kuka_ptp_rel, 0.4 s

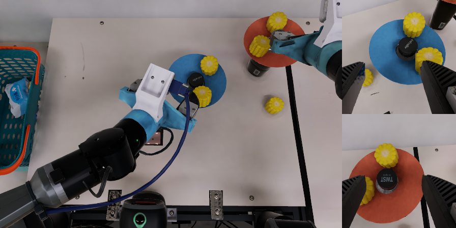R joints -4 81 -68 0 35 1, 424 -308 373, 74 -4 -68, -5 -100 1, 69. L joints -58 88 -63 43 30 -61, 310 -29 330, 67 -39 -64, -46 -89 6, 69. Camera 110 -29 841, 27 1 -96, 1 -100 -1

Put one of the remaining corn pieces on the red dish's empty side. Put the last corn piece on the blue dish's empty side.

R: PTP_REL {A1 -2.22, A2 -14.73, A3 31.79, A4 0.72, A5 -23.43, A6 -0.36}
R: GRIP(70.2)
L: PTP_REL {A1 22.24, A2 -2.57, A3 18.35, A4 8.54, A5 -34.53, A6 14.01}
L: GRIP(69.6)
